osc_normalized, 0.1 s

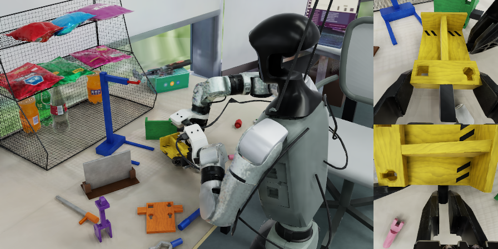R 321 -93 36, 11 28 -95, 93 -37 0, 14. L 294 -22 39, 79 -32 -52, -38 -93 -2, 70. Camera -261 819 710, 48 -73 -49, -84 -55 0

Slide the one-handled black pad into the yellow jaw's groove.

[-0.003, 0.004, 0.000, 0.000, 0.000, 0.000, 1.00, 0.000, 0.000, 0.000, 0.000, 0.000, 0.000, 0.30]
